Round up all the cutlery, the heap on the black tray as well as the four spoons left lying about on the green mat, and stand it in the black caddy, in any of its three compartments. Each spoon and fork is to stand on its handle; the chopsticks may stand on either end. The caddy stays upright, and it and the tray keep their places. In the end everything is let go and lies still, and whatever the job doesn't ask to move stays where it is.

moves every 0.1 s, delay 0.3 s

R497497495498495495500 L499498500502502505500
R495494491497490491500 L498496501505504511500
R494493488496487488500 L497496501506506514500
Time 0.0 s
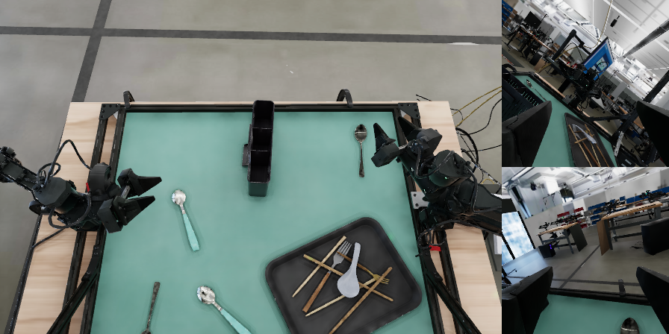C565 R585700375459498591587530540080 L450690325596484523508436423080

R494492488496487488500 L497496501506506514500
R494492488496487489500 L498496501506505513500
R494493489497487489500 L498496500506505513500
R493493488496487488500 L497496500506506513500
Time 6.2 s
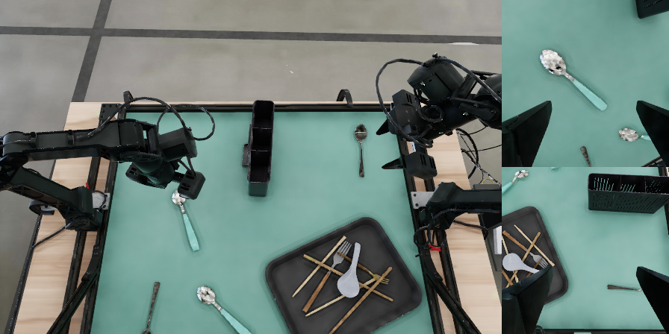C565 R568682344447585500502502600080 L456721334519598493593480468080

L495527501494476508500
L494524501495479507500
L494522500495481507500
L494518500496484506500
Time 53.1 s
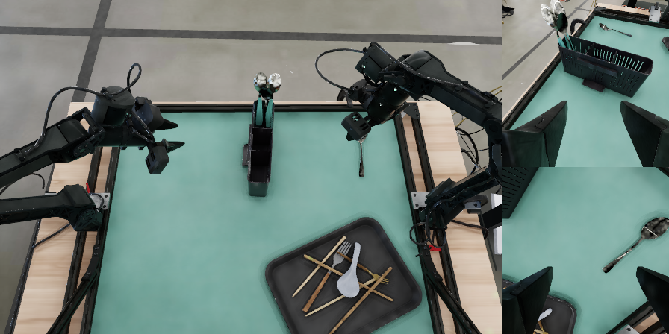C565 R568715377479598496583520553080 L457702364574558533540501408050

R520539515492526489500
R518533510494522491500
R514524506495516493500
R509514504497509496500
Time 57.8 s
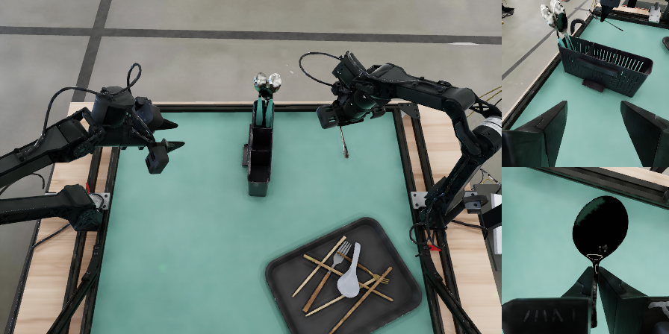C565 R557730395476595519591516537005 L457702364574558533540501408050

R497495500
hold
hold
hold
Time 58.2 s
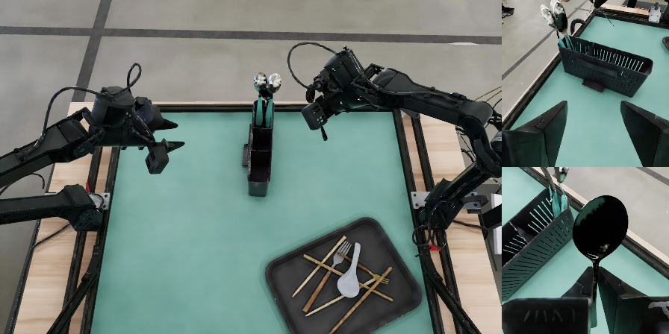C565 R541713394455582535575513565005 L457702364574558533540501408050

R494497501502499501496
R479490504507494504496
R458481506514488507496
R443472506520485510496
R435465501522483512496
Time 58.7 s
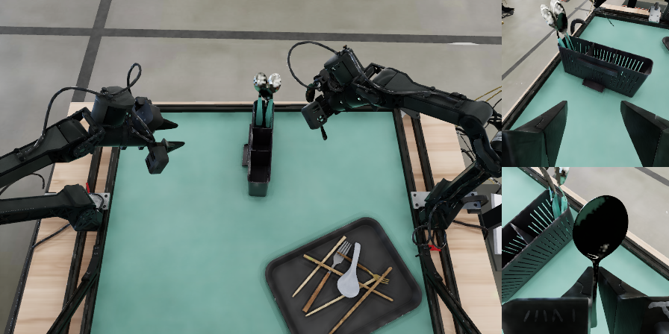C565 R539712395454581536574513566005 L457702364574558533540501408050

R436463495523483513496
R442464490521485512496
R454469489517489510496
R472480493510494507496
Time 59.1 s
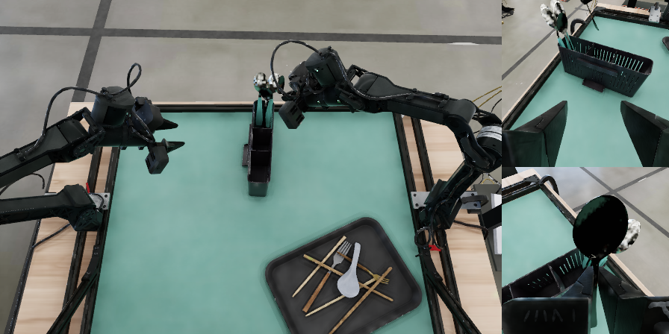C565 R516701395435563543557503582005 L457702364574558533540501408050

R489492497504498503496
R498500500
hold
hold
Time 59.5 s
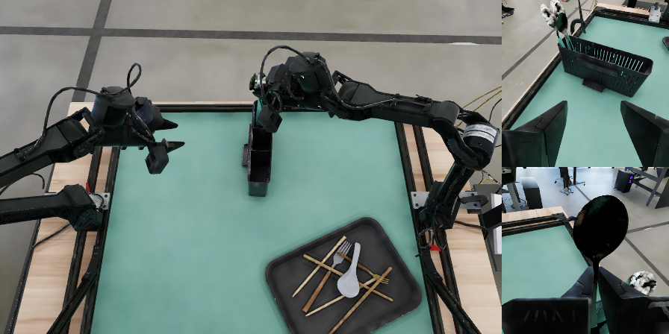C565 R501691390422545543545492589005 L457702364574558533540501408050

hold
R500506500
R499512500
R500516500
R500515501
R500515501
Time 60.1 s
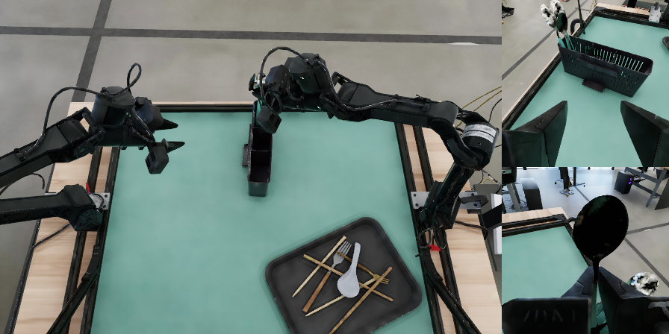C565 R501692390422545544545492589005 L457702364574558533540501408050

R501514501
R501512501
R500512500
R500514500
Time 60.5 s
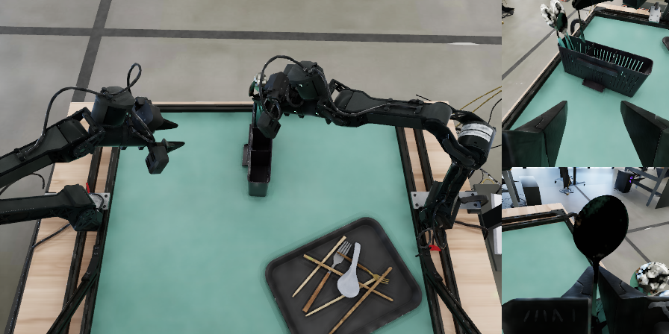C565 R501698391422545544545492589005 L457702364574558533540501408050

R501515500
R501515500
R500515500
R500515500
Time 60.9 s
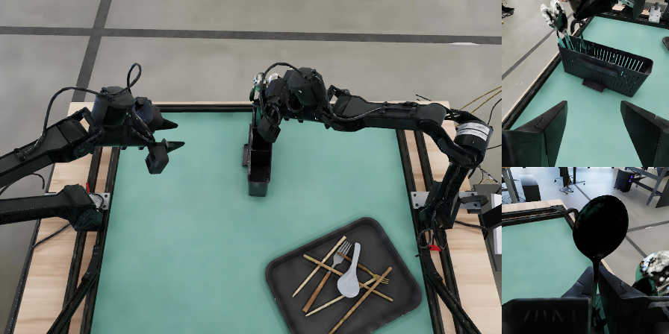C565 R501704391422545544545492589005 L457702364574558533540501408050

R500512500
R501512501
R500514500
R500515500
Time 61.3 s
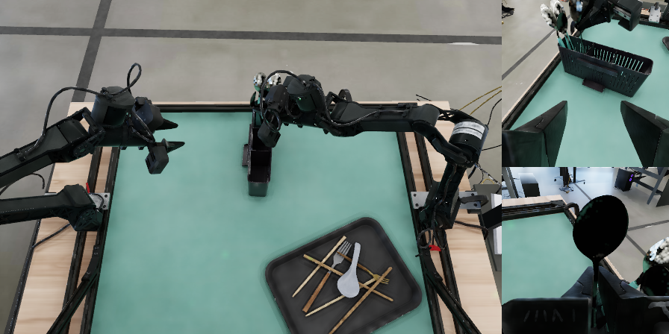C565 R501710390422545544545492589005 L457702364574558533540501408050

R500514500
R501514501
R501513500
R500512500
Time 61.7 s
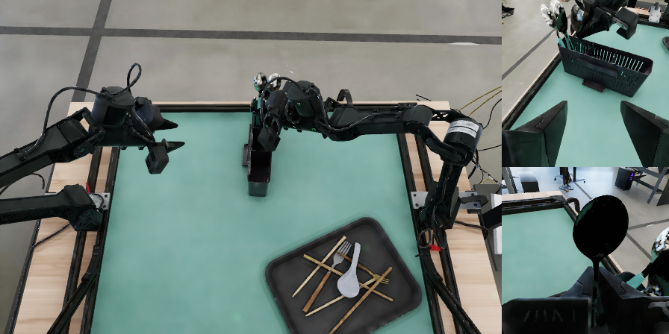C565 R501715390422545544545492589005 L457702364574558533540501408050

R500507501
R501504500
R501504500
R501503501500500500514
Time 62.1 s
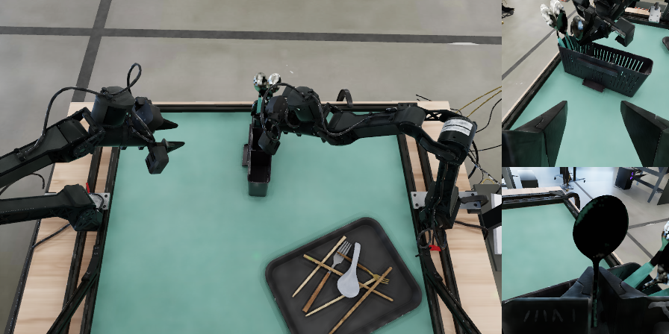C565 R502720390422545544545492589005 L457702364574558533540501408050

R500501500500500500511
R500499500500500500509
hold
hold
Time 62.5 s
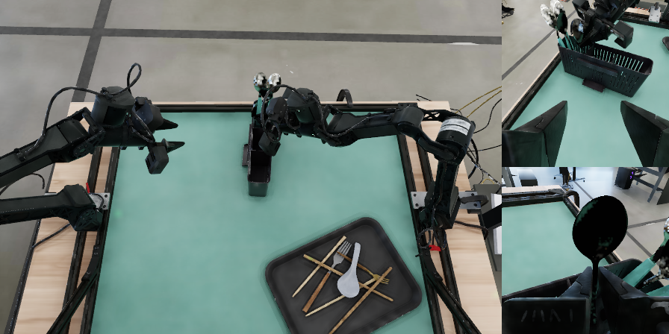C565 R502721391422545544545491589011 L457702364574558533540501408050

hold
R504497497
R509493495
R510492495
R510492494500500500505
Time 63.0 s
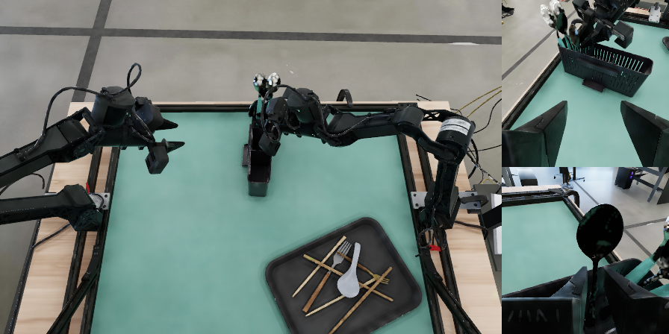C565 R502721390422545544545491589015 L457702364574558533540501408050

R511493494500500500505
R512493495
R507496497
R502499498
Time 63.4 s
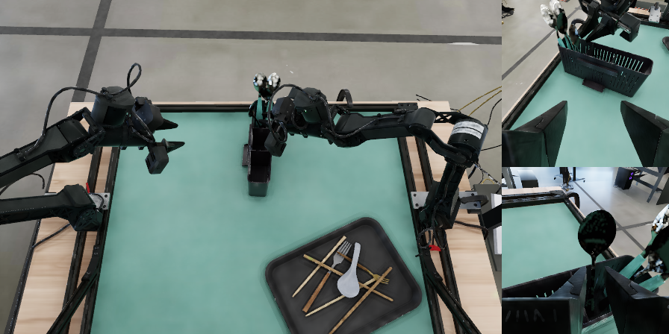C565 R506718388422545544545491589018 L457702364574558533540501408050

hold
hold
hold
R502498493499498499500
